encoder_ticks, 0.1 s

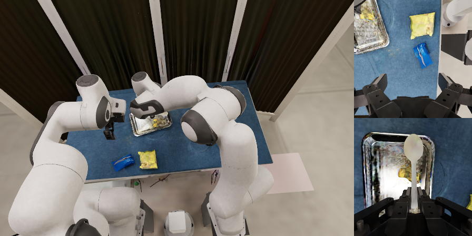R joints 25 25 11 -111 -9 135 70, 508 96 119, 0 -4 -100, -96 -27 1, 10. L joints 0 -41 -1 -154 1 113 45, 328 248 305, 0 3 -100, -100 3 0, 85. Camera -133 -20 1099, 53 -3 -85, -9 -100 -3
2329,2332,2169,781,1948,3579,2847,10,2044,1583,2036,293,2061,3335,2561,85

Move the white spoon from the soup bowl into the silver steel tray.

2380,2427,2148,894,1903,3544,2924,0,2044,1583,2036,293,2061,3335,2561,85
